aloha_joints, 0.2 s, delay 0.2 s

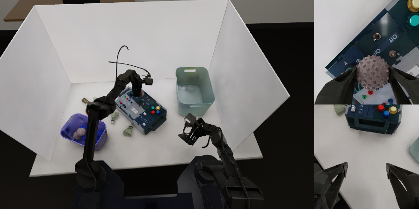R joints -6 -44 69 45 49 -84, 198 -192 200, 39 51 -77, 79 -61 0, 70. L joints -21 43 -32 -9 72 70, 515 54 147, 5 -18 -98, -100 3 -5, 46. Camera -186 -22 1054, 55 -3 -83, -6 -100 0
[-0.369, 0.750, -0.554, -0.152, 1.252, 1.227, 0.65, -0.110, -0.766, 1.202, 0.779, 0.860, -1.466, 0.99]

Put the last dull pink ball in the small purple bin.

[-0.246, 0.335, 0.043, -0.111, 1.085, 0.992, 0.45, -0.110, -0.766, 1.202, 0.779, 0.860, -1.466, 0.99]
